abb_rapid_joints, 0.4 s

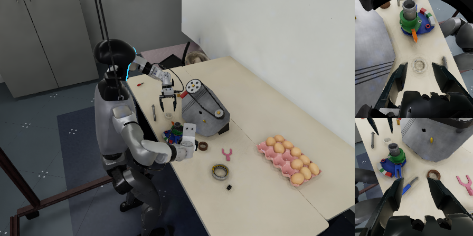R joints -15 -97 36 -14 66 -6 33, 246 -164 77, 39 72 -58, 87 -49 -1, 47. L joints -80 67 -89 7 -43 -7 -56, 254 101 47, -17 -63 -76, -97 25 1, 52. Camera -68 -805 863, 28 68 -67, 93 -38 0
T_ROB_R: MoveAbsJ [-15.4,-96.8,35.6,-14.3,66.1,-6.3,33.4], vmax, fine, tool0;
T_ROB_R: g_MoveTo 47.1;
T_ROB_L: MoveAbsJ [-79.8,67.2,-88.8,7.0,-43.4,-6.6,-56.2], vmax, fine, tool0;
T_ROB_L: g_MoveTo 52.2;

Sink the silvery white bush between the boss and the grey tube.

T_ROB_R: MoveAbsJ [-15.8,-97.1,35.3,-13.8,67.9,-4.8,32.5], vmax, fine, tool0;
T_ROB_R: g_MoveTo 81.7;
T_ROB_L: MoveAbsJ [-78.4,66.7,-89.0,7.8,-42.8,-7.6,-55.7], vmax, fine, tool0;
T_ROB_L: g_MoveTo 52.1;
